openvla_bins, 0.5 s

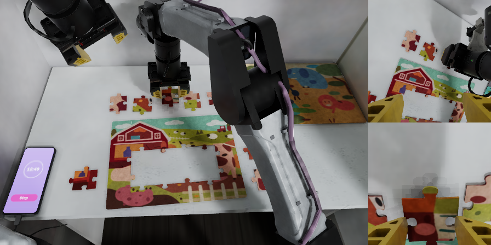R -38 -78 699, -1 58 82, 100 -6 5, 44. L -154 -139 476, 9 19 98, 84 -54 3, 56. Camera 571, 2 -56 -83

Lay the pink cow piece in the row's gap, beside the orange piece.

128 133 136 128 128 128 105 128 128 128 128 128 128 151
